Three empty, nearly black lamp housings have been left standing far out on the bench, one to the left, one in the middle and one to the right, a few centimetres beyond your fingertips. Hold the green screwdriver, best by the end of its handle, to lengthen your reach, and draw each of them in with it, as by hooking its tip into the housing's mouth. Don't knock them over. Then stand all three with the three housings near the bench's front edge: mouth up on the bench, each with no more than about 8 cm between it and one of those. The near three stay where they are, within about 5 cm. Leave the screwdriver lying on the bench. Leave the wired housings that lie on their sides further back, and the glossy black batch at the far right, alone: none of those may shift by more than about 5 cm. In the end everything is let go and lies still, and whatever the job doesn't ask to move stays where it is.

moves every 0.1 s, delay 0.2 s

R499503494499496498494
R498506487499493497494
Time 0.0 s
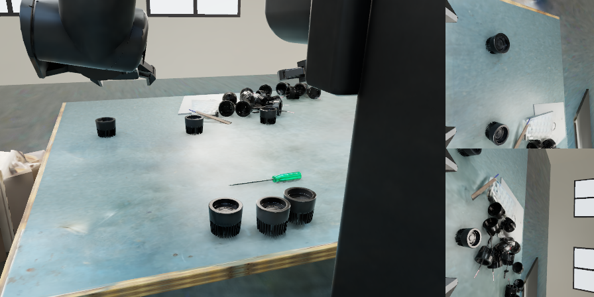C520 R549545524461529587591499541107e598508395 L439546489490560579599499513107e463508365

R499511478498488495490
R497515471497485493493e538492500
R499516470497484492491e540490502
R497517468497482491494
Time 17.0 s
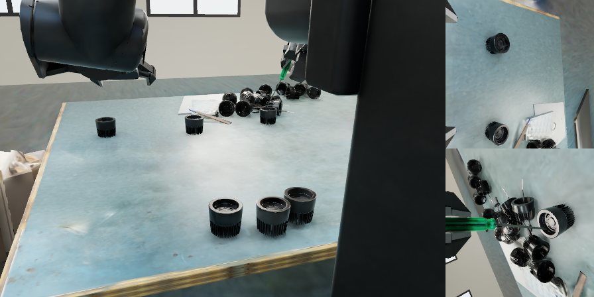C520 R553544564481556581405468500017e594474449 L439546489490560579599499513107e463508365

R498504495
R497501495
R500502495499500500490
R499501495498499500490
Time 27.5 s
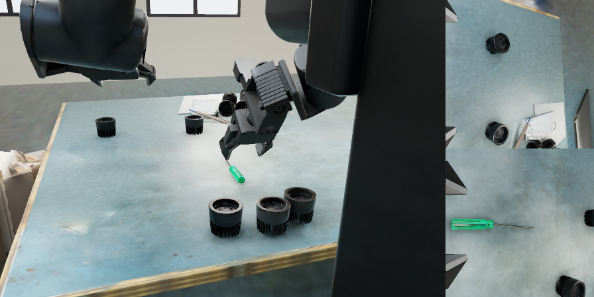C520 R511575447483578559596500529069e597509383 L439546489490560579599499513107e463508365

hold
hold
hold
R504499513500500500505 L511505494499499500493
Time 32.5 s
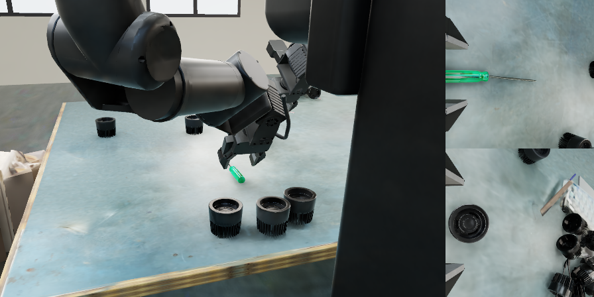C520 R534571518475576560593500538086e600496427 L509583451483579559596500529058e473510352

L499509501
L500507500500500500488
L501507500500500500488
L502507501500500500491e495499509
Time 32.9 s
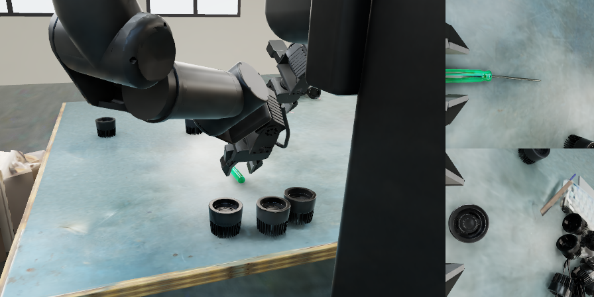C520 R534571518475576560593500538086e600496427 L509587451482579559596500529047e472510355

L502507501e494499510
L498506502
L499503501500500500464
L500501500500500500464
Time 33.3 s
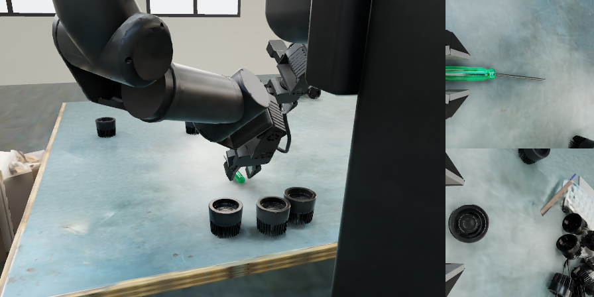C520 R534571518475576560593500538086e600496427 L510590451482579559596500529037e471510357

L501501500500500500476
L501501499500500500484
L501501499500500500484
L501501499500500500484
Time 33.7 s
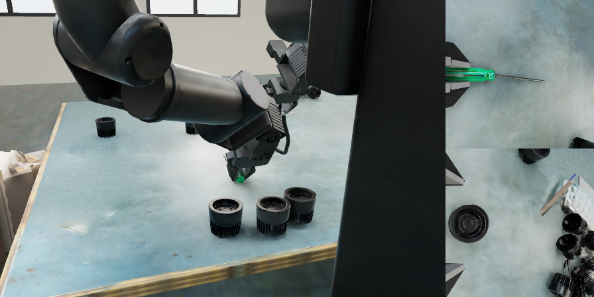C520 R534571518475576560593500538086e600496427 L509590451482578559596500529017e470510357

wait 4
L499487501500502501490
L498473504501505502490
L490463518503508505490
L482462529505511507490
L476459540506512508490
L475461542506513508490
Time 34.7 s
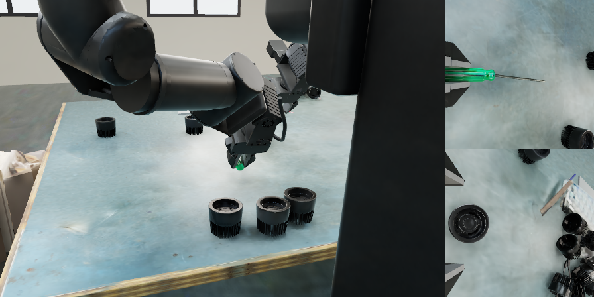C520 R534571518475576560593500538086e600496427 L508581454484577562598504520017e465509359

L475459544506513508490
L474459544506513509490
L474459544506513509490
L474459544506513509490
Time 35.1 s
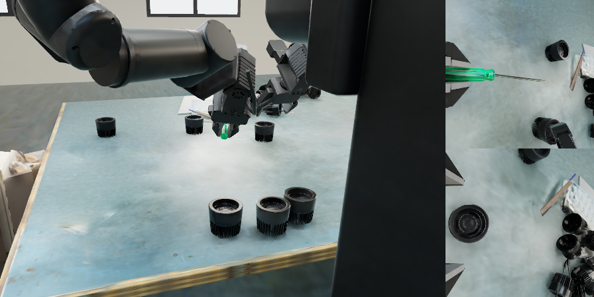C520 R534571518475576560593500538086e600496427 L500567469489572569599514502017e454504368

L473458544506513509490
L474458543506513509490
L475459541506512508490
L476461539506511508490
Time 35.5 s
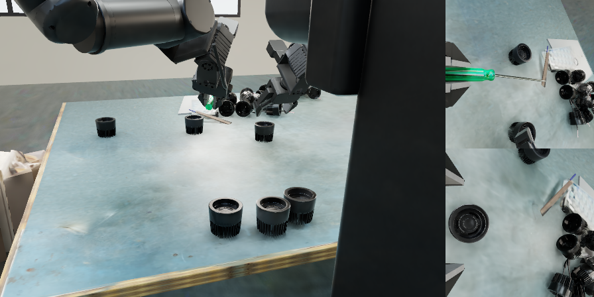C520 R534571518475576560593500538086e600496427 L492553485496567574595525483017e445496380

L483475525504521524490
L491488511501531539490
L499494503500535544490
L498491505501535545490
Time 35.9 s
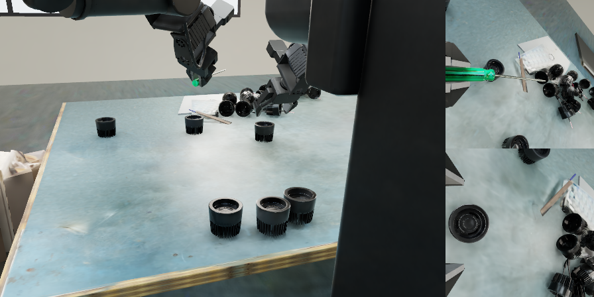C520 R534571518475576560593500538086e600496427 L485544496500563578579548461017e437485390

L497492504501535545490
L499491505501535544490e501451535
L499492504501536545490e508450535
L499494503500536545490
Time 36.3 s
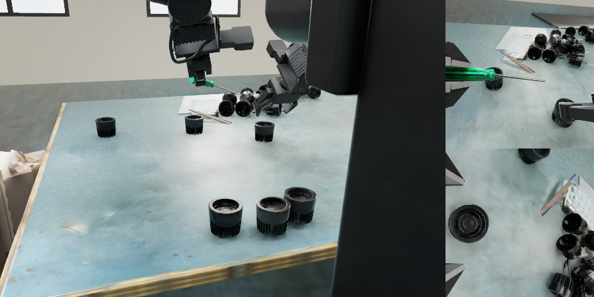C520 R534571518475576560593500538086e600496427 L485544496500563578509577437017e435468404

L491494517501524530490
L484492532502512514490
L481493531502504507490
L483495528501504507490
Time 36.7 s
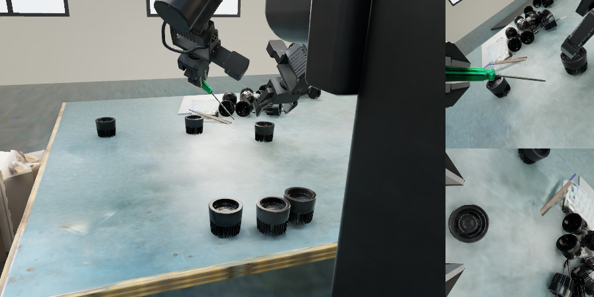C520 R534571518475576560593500538086e600496427 L484543499501563578448567447017e440452415

L484497531500506507490
L482495533501506508490
L481495533501506508490e507503503
L483497532501506508490e508507503
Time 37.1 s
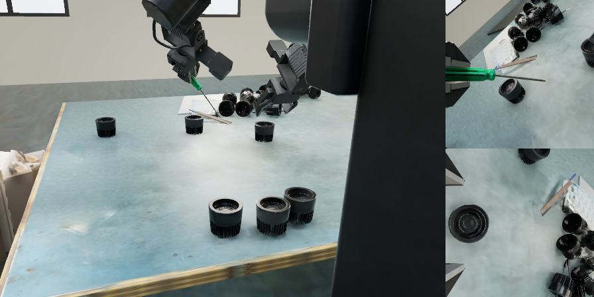C520 R534571518475576560593500538086e600496427 L476543511500563578438561451017e443450418

L482499529501504506490
L492500518500503503490
L493499515500503503490
L494500514500503504490
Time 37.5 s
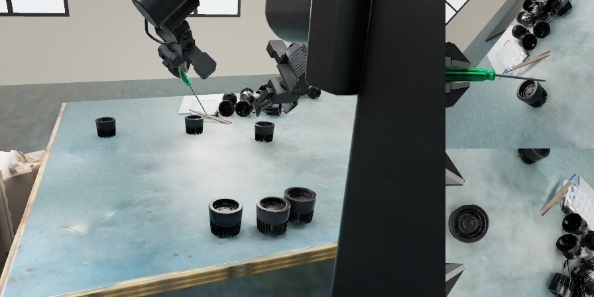C520 R534571518475576560593500538086e600496427 L470542523500562578429555456017e446451419

L493499514500503504490
L496500511500503502490e504511499
L496500509501502502490e502511498
L495502506
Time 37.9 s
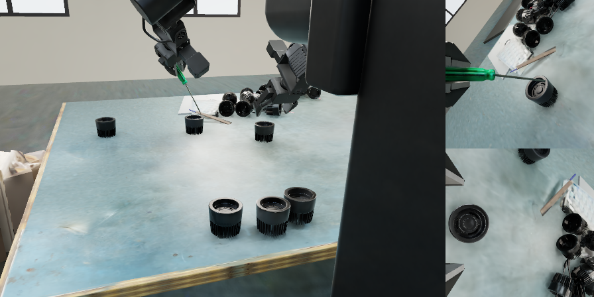C520 R534571518475576560593500538086e600496427 L467541529500562578424551459017e450453421

L497501506500501501490
L500499507
L499499507500502501490
L498500506
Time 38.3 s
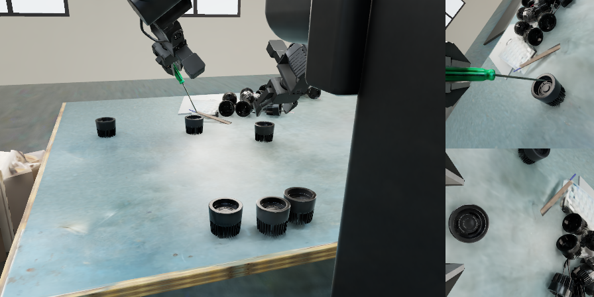C520 R534571518475576560593500538086e600496427 L465542532499562578423550460017e451456420

L500500503e501507498
Le498505498
L500502499
hold
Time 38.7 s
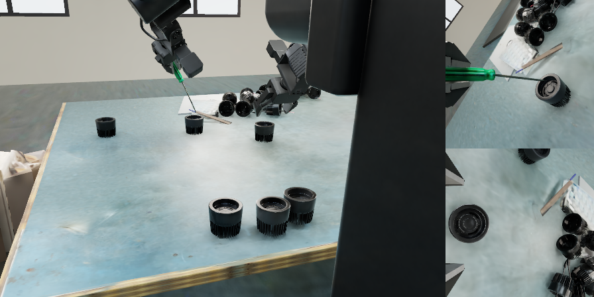C520 R534571518475576560593500538086e600496427 L464541534500562579421548462017e453457421

hold
hold
hold
hold
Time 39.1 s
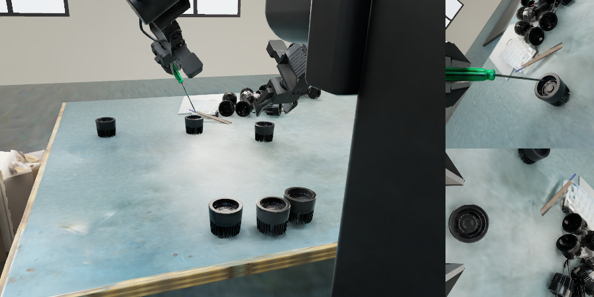C520 R534571518475576560593500538086e600496427 L464542533500562578422549461017e453458420

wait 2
L500507500
L500514499
L501517499
L502516499
L503509498500501501490
L505504496
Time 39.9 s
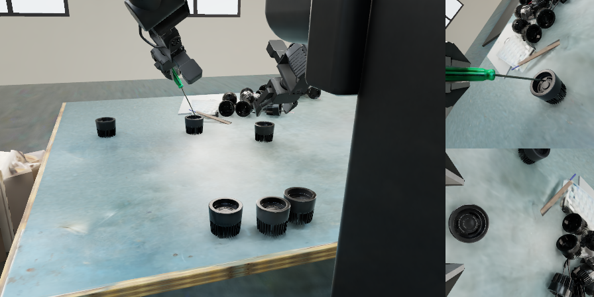C520 R534571518475576560593500538086e600496427 L464546533500562578422549461017e456461420

L504500496
L501498497e491500497
L501497498499501501490e491501496
L502498497
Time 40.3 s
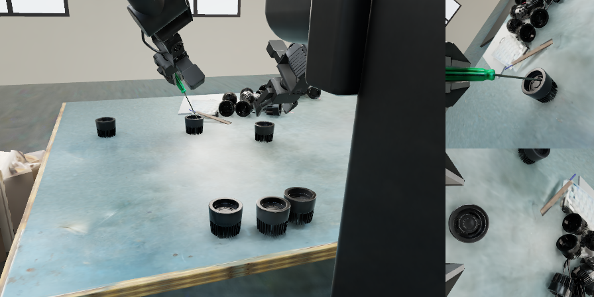C520 R534571518475576560593500538086e600496427 L466548532501562578421549462017e456463419

L504499495499501499490
L506499494498502499490
L505496494
L505495494498501500490
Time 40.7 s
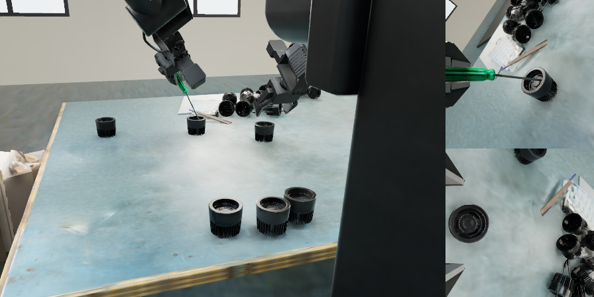C520 R534571518475576560593500538086e600496427 L468549529503564577421548463017e452462418

L506496492498502500490
L505495491498503500490
L504496489498502500490
L503496489498502500490e486497494
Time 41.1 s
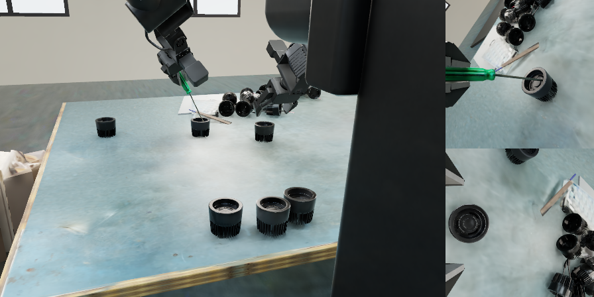C520 R534571518475576560593500538086e600496427 L471548526505567574420548463017e449460418

L504497489498502500490e487498493
L504498488497501499490
L505499488497502499490
L502497492
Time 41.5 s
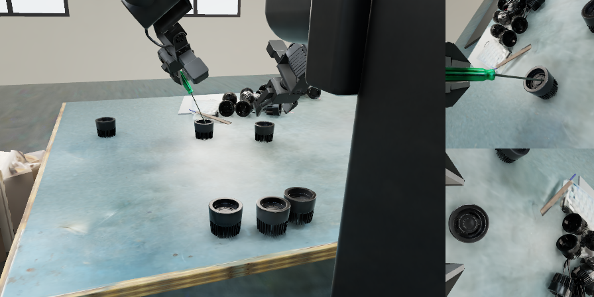C520 R534571518475576560593500538086e600496427 L472547521508569572419547464017e444458416

L500497494499501501490
L501498494
L498500502
L495503508501499500490
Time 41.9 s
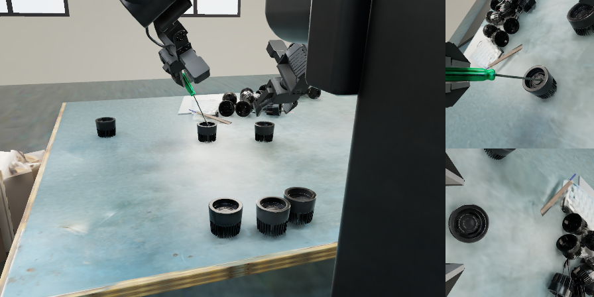C520 R534571518475576560593500538086e600496427 L474547517510571570419546464017e441457415

L498503504
L504503496
L504500495499501500490
L500500495
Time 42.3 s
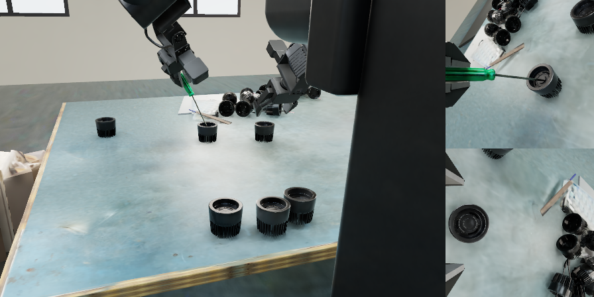C520 R534571518475576560593500538086e600496427 L473548518509571570419547464017e442457415

L499499495499501501490
L500498495
L501497494498501500490
L501498492
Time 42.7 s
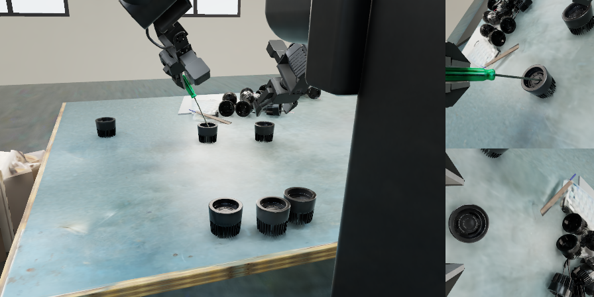C520 R534571518475576560593500538086e600496427 L474549515510572569419546464017e440457414

L501497491498501500490e491500494
L502498489498501500490e491500494
L504498486499501500490
L505499484
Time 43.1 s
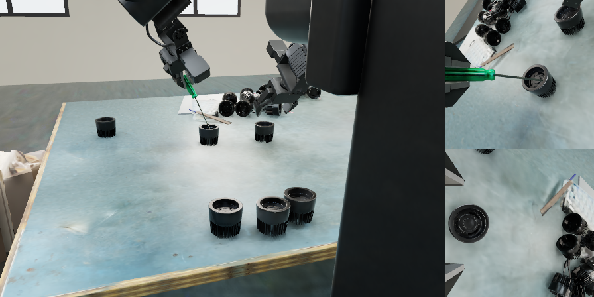C520 R534571518475576560593500538086e600496427 L475548511512574567418545464017e437456413

L504498484
L504497484499500501490
L505497483
L505496485500501501490
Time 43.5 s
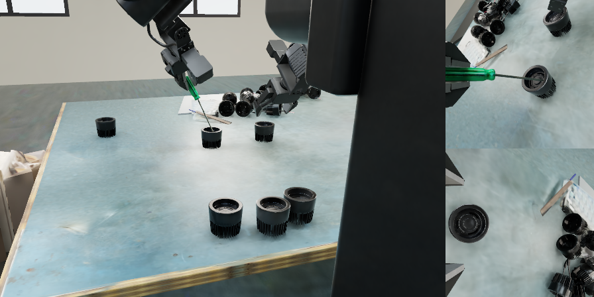C520 R534571518475576560593500538086e600496427 L478548505512575566418545465017e434455410

L503498487
L502498489
L500494496
L498490502
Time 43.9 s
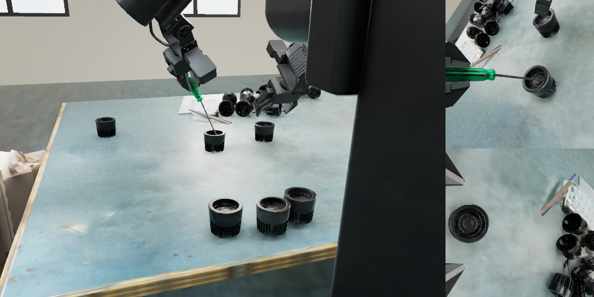C520 R534571518475576560593500538086e600496427 L480547498512575565417544465017e431454408

L496482505
L497476506
L498482505
L499491504
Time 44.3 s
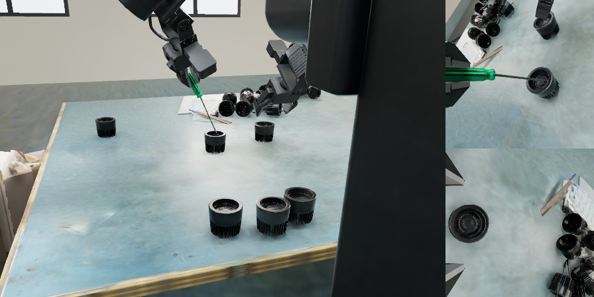C520 R534571518475576560593500538086e600496427 L480543498512575564417543465017e429452407

L499498501
hold
hold
hold
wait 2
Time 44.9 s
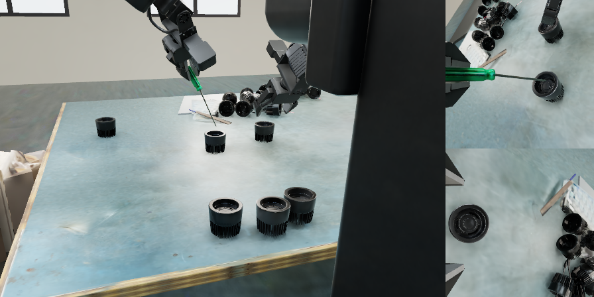C520 R534571518475576560593500538086e600496427 L479540499512575565417544465017e428450407

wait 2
L486500503501497501490
L471500506502495502490
L461501508503493502490
L461501508503493501490
L462501507503493501490
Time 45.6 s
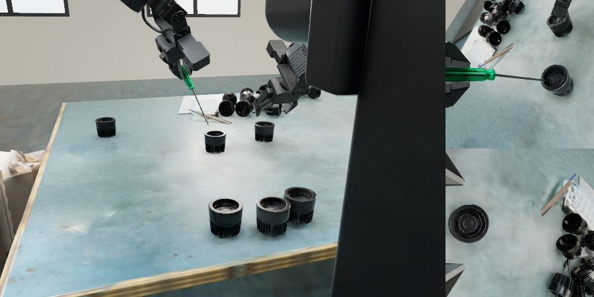C520 R534571518475576560593500538086e600496427 L473540501508574567418543462017e427450406

L474502504502495501490
L475503504502495501490
L469503506503494501490
L461503507503493501490
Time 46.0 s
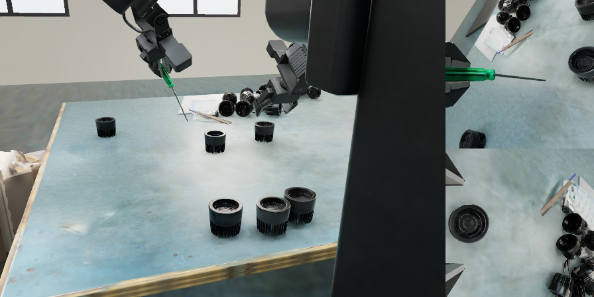C520 R534571518475576560593500538086e600496427 L460539504501571570421544457017e424450403

L474503504501495501490
L475502504502495501490
L470502506503494501490
L462503507503492501490
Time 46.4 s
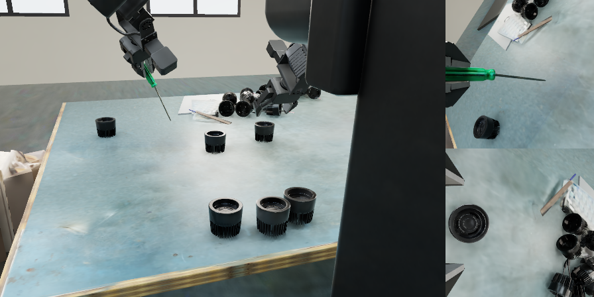C520 R534571518475576560593500538086e600496427 L448540507495569572424544453017e423451402

L474502505502495500490
L475502505502495500490
L469503506502494501490
L464503507503493502490
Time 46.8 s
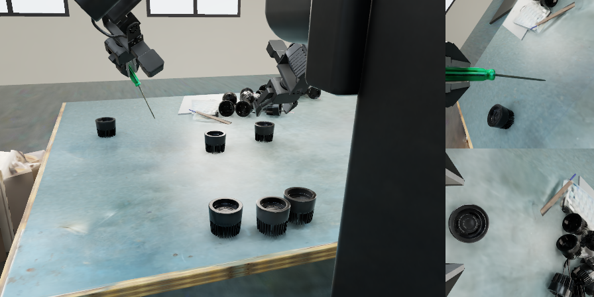C520 R534571518475576560593500538086e600496427 L436540509488566574427545448017e423453401

L478503505502495501490
L478503506502495500490
L472503508503494500490
L466503508503493501490
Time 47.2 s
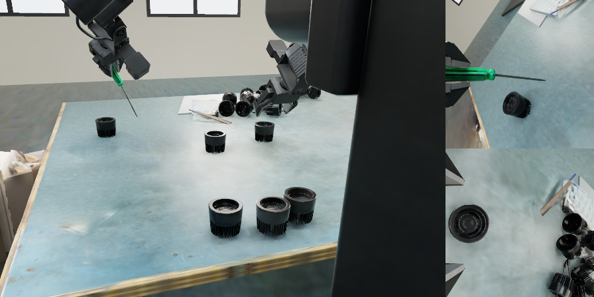C520 R534571518475576560593500538086e600496427 L424540512481563575431546444017e424455402

L478504505501496501490
L483503505501497501490
L483503505502496500490e507511502
L484503504502496500490e507511502
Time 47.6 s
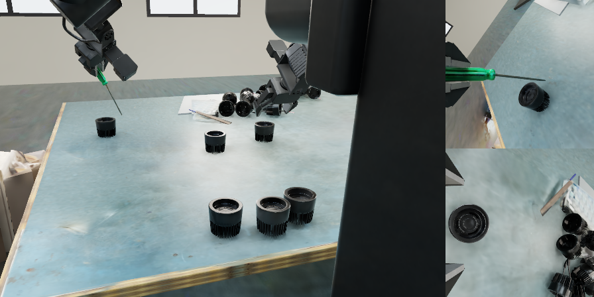C520 R534571518475576560593500538086e600496427 L412540515474560575435547440017e427457403

L488505503
L492504503500498500490
L493502502
L495502502501499500490
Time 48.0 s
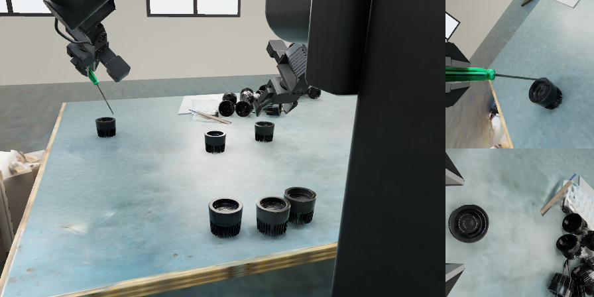C520 R534571518475576560593500538086e600496427 L405541517471559575438548438017e429460404

L494502502
L495503502501499500490
L495503502501498500490
L498503501
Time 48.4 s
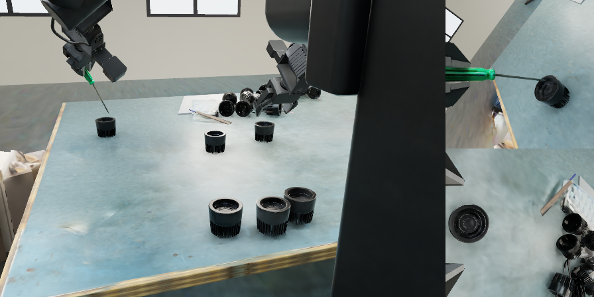C520 R534571518475576560593500538086e600496427 L402541518469558576439549438017e431461405

L501502500
L502502500
L502502500
L501502500
